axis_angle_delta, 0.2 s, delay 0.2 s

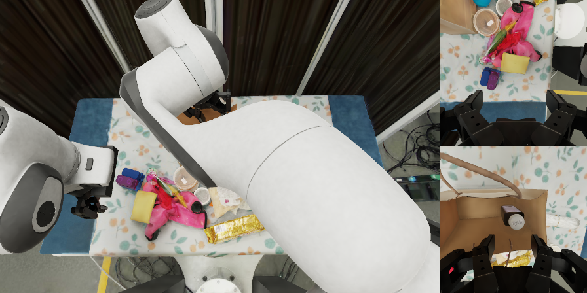R 531 7 296, -8 -24 -97, 3 -97 23, 50. L 332 252 316, 2 -1 -100, -100 -1 -2, 85. Camera 199 -32 896, 38 3 -92, 1 -100 -3

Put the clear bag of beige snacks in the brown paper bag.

right position: -1.8 -1.3 0.5; rotation: 0.52 -0.16 0.84 8.8; gripper: 8.5
